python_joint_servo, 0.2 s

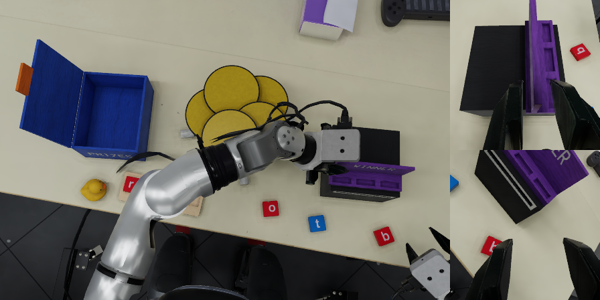R joints 50 -61 -56 -15 28 -3 54, 197 -331 151, 74 28 -62, 64 -57 51, 43. L joints -105 7 -82 44 -79 29 -31, 313 -187 149, 5 -79 -61, -100 -6 0, 23. Camera 134 -1 846, 24 4 -97, 16 -99 0
right.servo_j([0.874, -1.065, -0.969, -0.269, 0.497, -0.046, 0.937])
right.gripper.move(0.043)
left.servo_j([-1.837, 0.119, -1.437, 0.765, -1.378, 0.512, -0.543])
left.gripper.move(0.023)

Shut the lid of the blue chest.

right.gripper.move(0.044)
left.servo_j([-1.859, 0.180, -1.409, 0.684, -1.402, 0.551, -0.516])
left.gripper.move(0.024)
